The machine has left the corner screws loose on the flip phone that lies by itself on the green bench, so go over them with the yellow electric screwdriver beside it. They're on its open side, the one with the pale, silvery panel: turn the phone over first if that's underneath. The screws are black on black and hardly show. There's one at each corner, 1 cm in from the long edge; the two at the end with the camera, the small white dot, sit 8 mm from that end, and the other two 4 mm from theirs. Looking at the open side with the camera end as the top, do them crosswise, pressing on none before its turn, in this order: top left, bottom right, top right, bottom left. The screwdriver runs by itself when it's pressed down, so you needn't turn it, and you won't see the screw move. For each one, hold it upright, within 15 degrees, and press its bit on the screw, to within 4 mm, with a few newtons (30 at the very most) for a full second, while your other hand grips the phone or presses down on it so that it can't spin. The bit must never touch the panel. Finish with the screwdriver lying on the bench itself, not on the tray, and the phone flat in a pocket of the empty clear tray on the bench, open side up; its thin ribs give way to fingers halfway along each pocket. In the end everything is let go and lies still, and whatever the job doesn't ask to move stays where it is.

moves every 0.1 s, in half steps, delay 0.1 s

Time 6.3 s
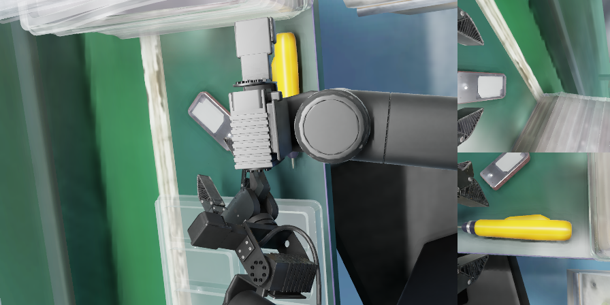C620 R422703216476597489596525510064e520647216 L388704199431550553561500580082e413639089

R497508501 L500498504
R499504502
hold
hold
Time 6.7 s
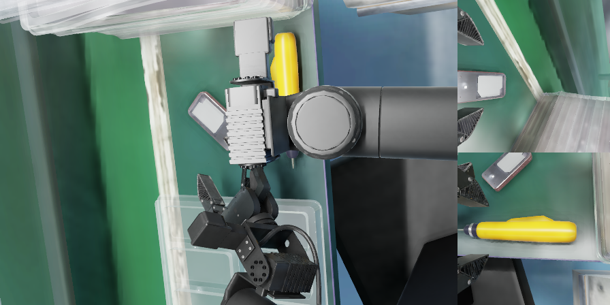C620 R421704215477597487597524509064e519646220 L388704199431549553561500579082e411640089

hold
hold
hold
hold
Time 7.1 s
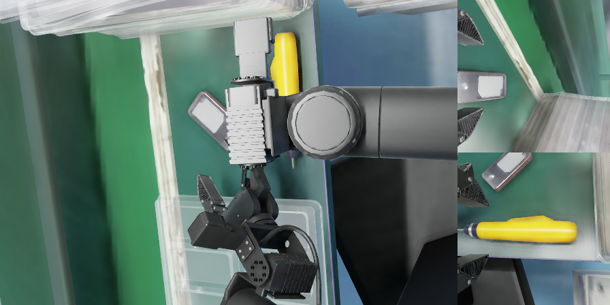C620 R421704215477597487597524509064e519646220 L388704199431549553561500579082e410640090

hold
R493518501
R487536500
R486544497
R488542496500502500500e487496511
R490532497e490492515
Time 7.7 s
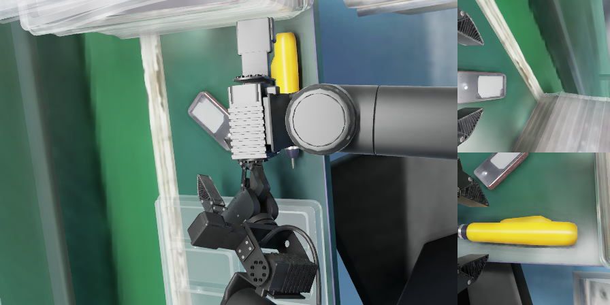C620 R418710215477596487597525508064e517646220 L388704199431549553561500579082e410640090

R495526502
R495522502
R494518499
R494516499
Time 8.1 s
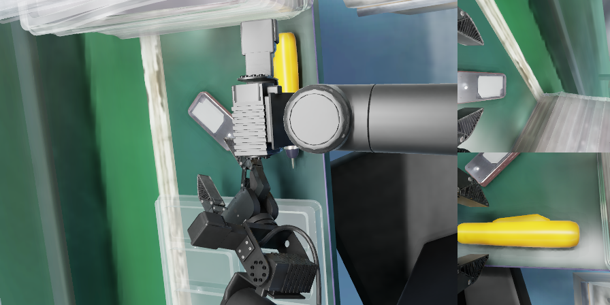C620 R417716215477596487597524508064e516645221 L388704199431549553561500579082e410640090

R494514499
R496508498e494492515
R496508498500502500489e495490518
R499512502501500498489
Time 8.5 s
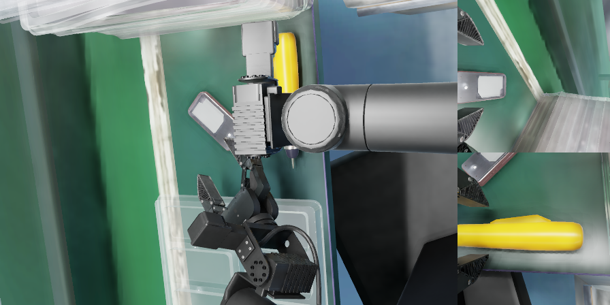C620 R416718214477596487597525507063e514645222 L388704199431549553561500579082e410640090

R500510500500500500491
R500504500500500500460
R501502498500500500462
R501502498500500500471
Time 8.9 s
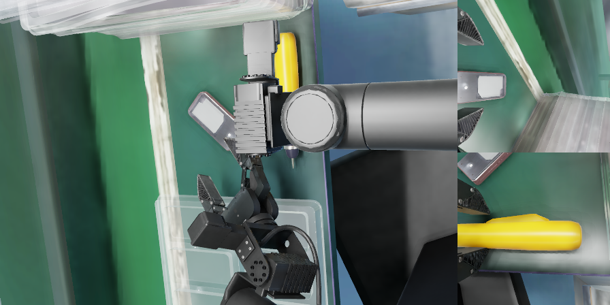C620 R415719215477596487597524507041e514644223 L388704199431549553561500579082e410640090

R500502500500500500480
R501502498500500500480
R501502498500500500480
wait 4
R500474500504494505490
R497446501510488512490
R493436505517482520490
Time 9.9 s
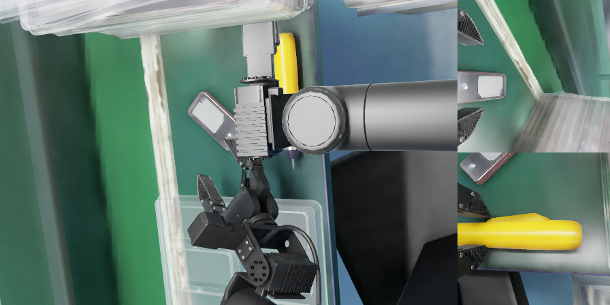C620 R416717215475596489596526510037e516644224 L388704199431549553561500579082e410640090

R491442509520480522490
R494452508522478523490 Le485504503
R490456506521476524490 Le482504504
R494464508522478523490
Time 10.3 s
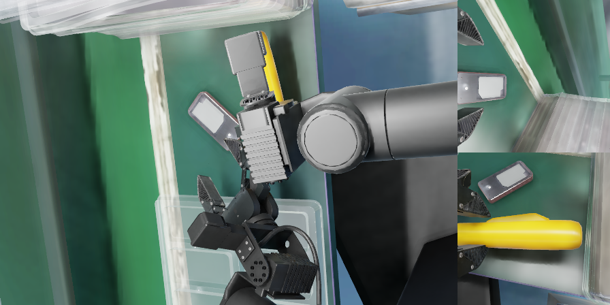C620 R414706216461592498588538528037e523641227 L388704199431550553561500579082e409640090

R494466508524478524490
R494470504521478524490
R494474504522478523490
R495476506522478523490
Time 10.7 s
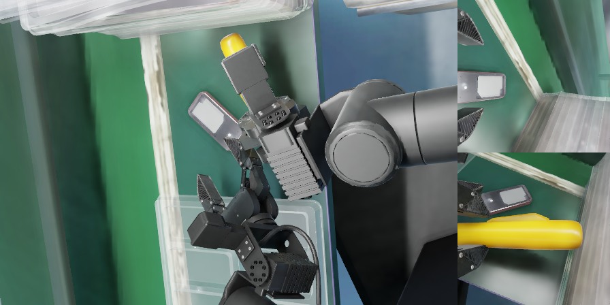C620 R412701218446584505575545548037e530637229 L388704199431549553561500579082e408640090

R495474504522476523490
R496474507522478523490
R495474506522478523490 Le487502504
R495476504522478523490 L499518515498502499500e489512517
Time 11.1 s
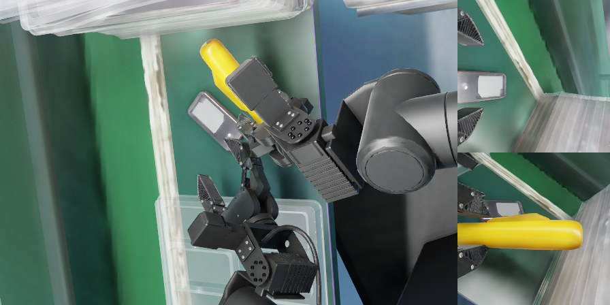C620 R411696220431572508558547566037e537633230 L388704199431550553561500579082e408641091

R495478504522478523490 L499536533
R495480506520478522490 L496548534500504500494
R495482504519480521490 L494548529500502500494
R498488508513488514490 L494532517
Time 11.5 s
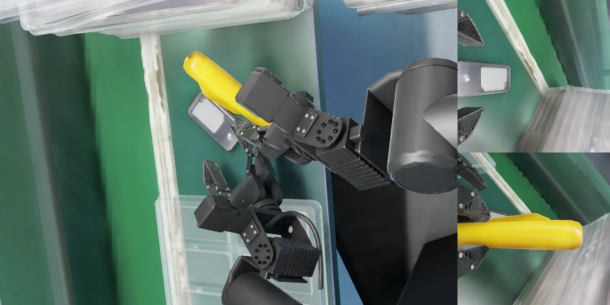C620 R409692220419559506538544582037e542630230 L388712204433550554563500578079e407644095

R499490506513488514490 L495526511
R495486504516486517490 L493530505e488510519
R497490505511488513490 L495528502e485510517
R497490505514486516490 L498512504500502500461
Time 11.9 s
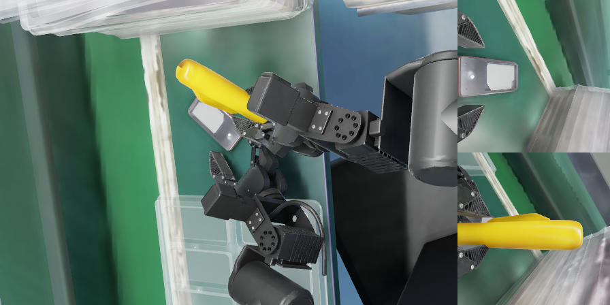C620 R409689221413549503525538589037e545628230 L387718206432550554562500578076e408646099

R493484510520482522490e511502488 L499502502500502500461
R495490509522480523490 L500500500500500500470
R497490510520480522490 L502498501500500500485
R496492512520480522490 L501498503500500500485
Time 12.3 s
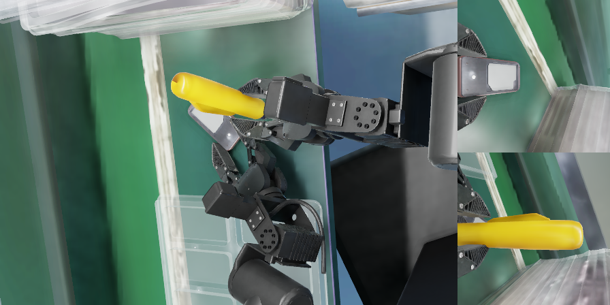C620 R408687222407536496507528596037e546629229 L386719206433550554563500578053e406647100

R493492510522480523490 L499498502500500500485e483502507
R492494507521480524490 L500500500e481502506
R492494507521480524490
R494498508519482521490
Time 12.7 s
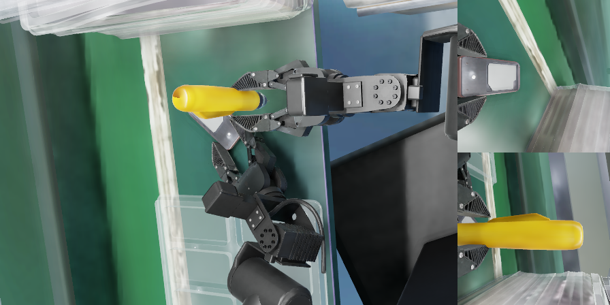C620 R407685223403521485488512599037e544631228 L386719206433550554563500578053e404647101

R493496510518484518490
R493494510510492512490
R494492508
R496492503
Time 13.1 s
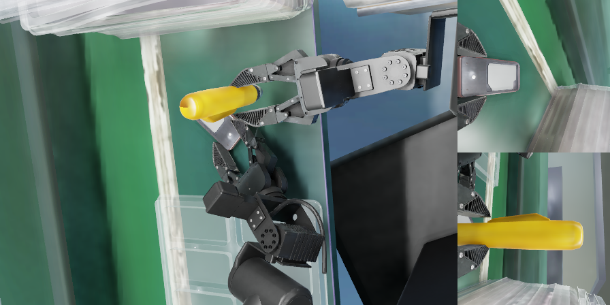C620 R406686224403514478478501598037e540634228 L387719206433550554563500578053e404647101

R497492501
R496492500
R496492500
R497494501
R497496501
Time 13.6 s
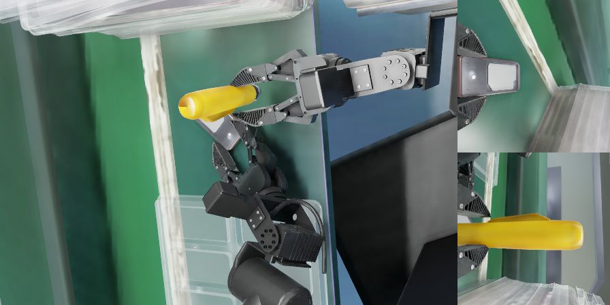C620 R406685224403513478478501598037e539634228 L387719206433550554563500578053e404647101

hold
hold
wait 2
R472498493495490497490 L504496500500512500490
R448498487491482495490 L508494497500522500490
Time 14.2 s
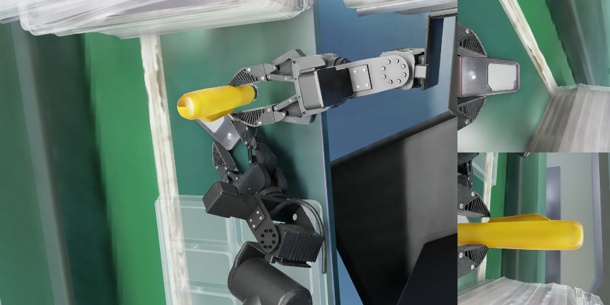C620 R405685224404513477477502597037e538634228 L387719206434550555564500577053e403647101

R456494493496488500490 L507498495500516500490
R464502495496490498490 L509502496500516500490
R466512492493488496490 L510500498501518498490
R462504492495488497490 L507500495498516499490
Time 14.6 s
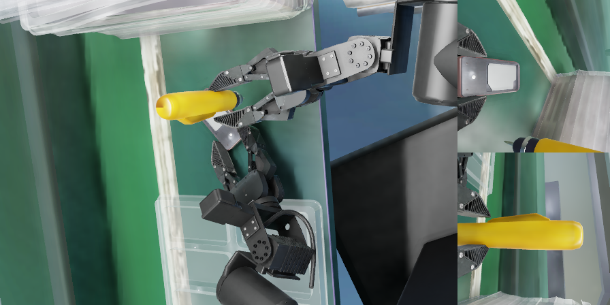C620 R397685222406513467468507594037e531636230 L388718206441550564573500568054e398644098

R471506494496492498490 L509500496500514500490
R477506497496494498490 L508500497500512500490
R487506498 L505500496
R491508500501496498490 L505502498500506500490
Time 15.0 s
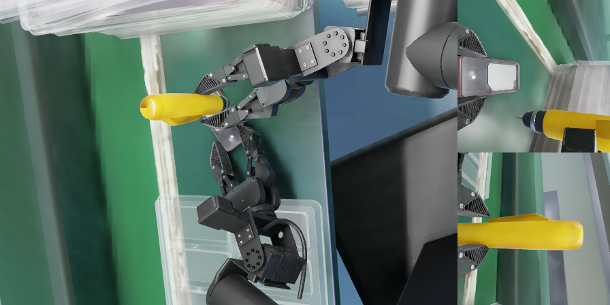C620 R391685220409513461463511592037e524638231 L388718205447550568579500561053e393642096

R494512499499496497490 L508504497498510499490
R490514497 L506504496498512499490
R490514497498496499490e483512489 L508502497500512500490
R493514496 L508502497500512500490
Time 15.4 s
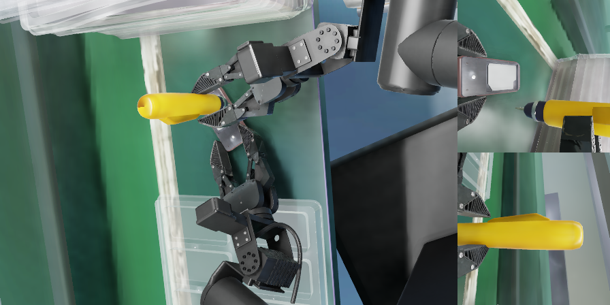C620 R390687220410513459460512591037e521638230 L389718205451550572583500556054e390641095

R493512501 L505502498500508500490
R498508499
L504502497
L504500497
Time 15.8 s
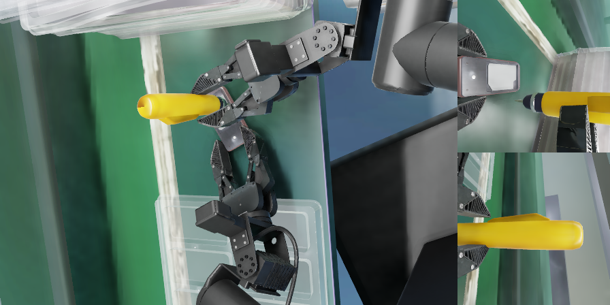C620 R388689220410513458460512591037e519640229 L390719205454550574585500553054e389640095

hold
hold
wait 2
R506502471498498499490
R510504449
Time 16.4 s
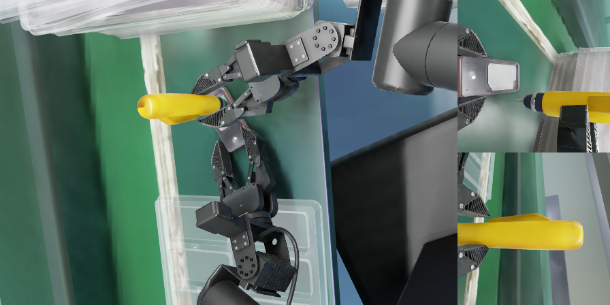C620 R389689219410513458460512591037e520640229 L390719205455550574585500552054e389640094

R510504449
R508508459496500498490
R506510467
R508512466
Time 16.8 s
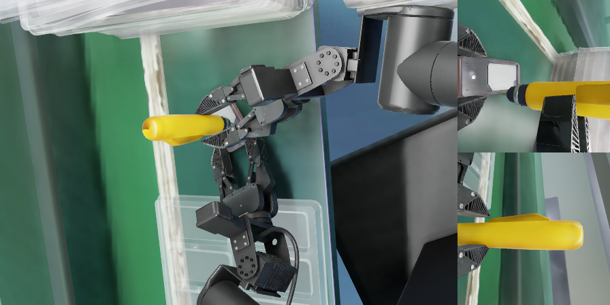C620 R390690211410513458459513590037e522641227 L390719205455550574585500552054e389640094

R507508472
R505504478
R503504481
R504504484
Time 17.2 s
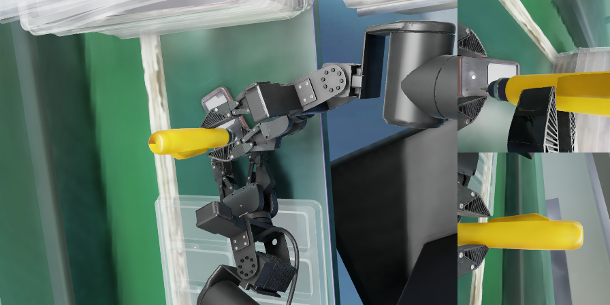C620 R391691206410513458459514590037e523642225 L390719205455550574585500552054e389640094

R504506488
R505510494
R505512498
R504508497
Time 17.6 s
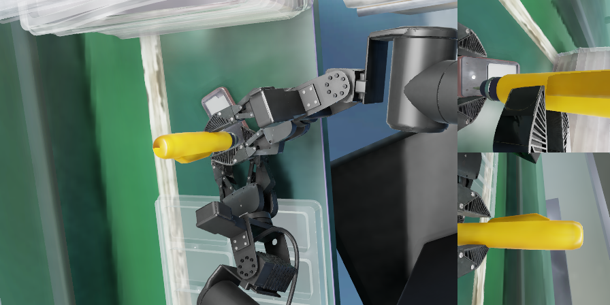C620 R392693205410513458459514590037e523642224 L390719205455550574585500552054e389640094

R500502496e500506491
Re500506491
hold
hold
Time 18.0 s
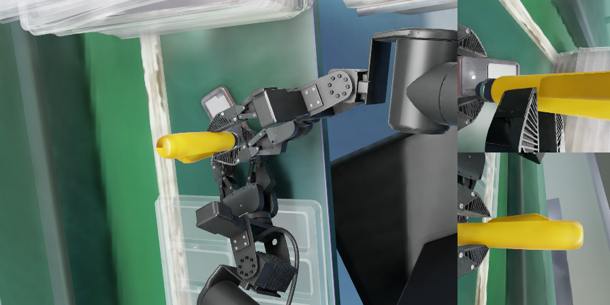C620 R392694204410513458460514590037e523643223 L390719205455550574585500552054e389640094

hold
hold
hold
hold
hold
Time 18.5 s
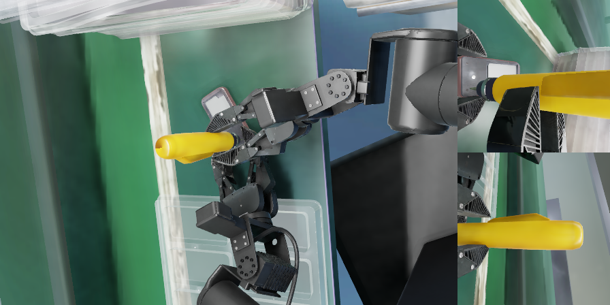C620 R392693204410513458459514590037e523643223 L390719205455550574585500552054e389640094

R503506499
R504512500
R506514501
R506516501
R506516501
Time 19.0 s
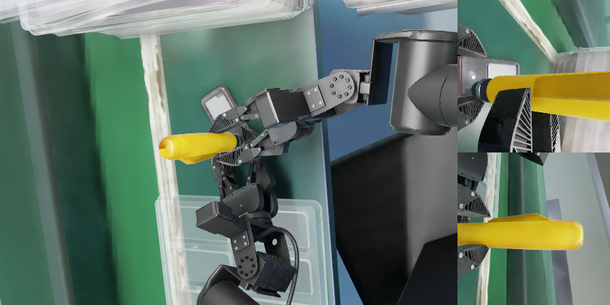C620 R393695204410513457459514590037e523644222 L390719205455550574585500552054e389640094

R505512503
R504510502
R504510502
R503510504
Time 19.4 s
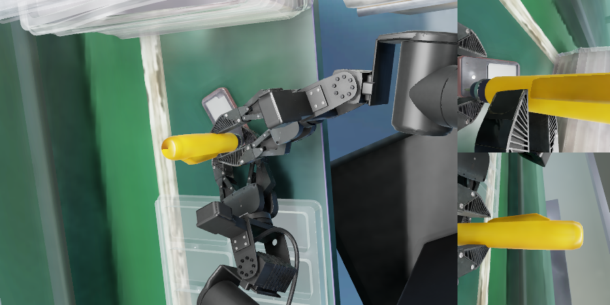C620 R393695204410512457459514590037e522644222 L390719205455550574585501552054e389640094

R503510504
R503510504
R503508504
R505508503
R504508502
R503508504
R504506502
R504506502
R504506502
R504506502
R504506502
R504506502
R504506502
R504506502
R504506502
R502492501
R500476500
R495476502
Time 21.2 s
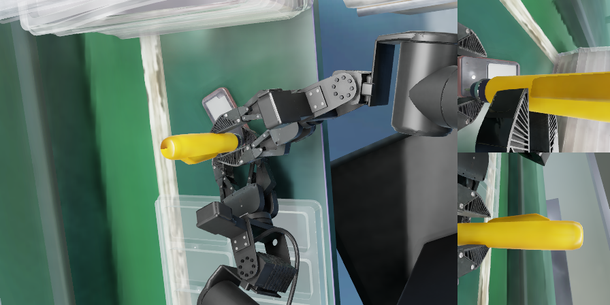C620 R393695204410513458460514590037e523644222 L390718205455550574585500552054e389640094

R490480502 L496506498
R486480502 L496506498
R489486499 L499506497
R495492497 L501504498
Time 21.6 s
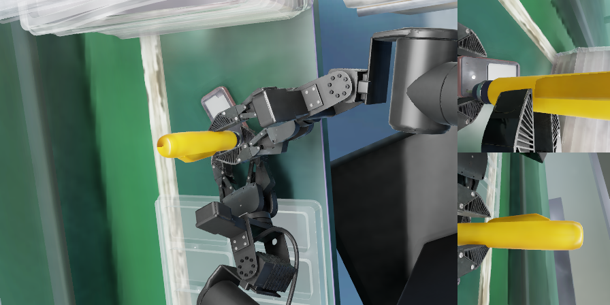C620 R392694205410515458460514590037e524643223 L390718205455550574585500552054e389640094

R499496497
R500494496
R498490495
R496488495
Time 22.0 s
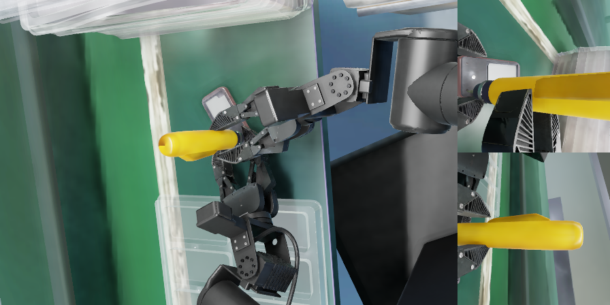C620 R393695205410514458460514591037e523643223 L390719205455550574585500552054e389640094

R496488495
R496488495
R497490496
R496490498
R498494499
R498496499
